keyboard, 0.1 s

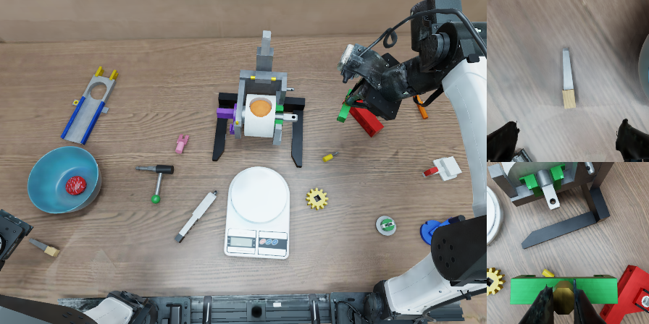R 210 544 334, -42 88 23, 42 -3 91, 13. L -481 659 69, -23 97 12, 47 0 88, 63. Camera 792, -1 94 35, 100 1 0

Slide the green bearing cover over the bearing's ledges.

R> a17 f7 w5 q3 x13
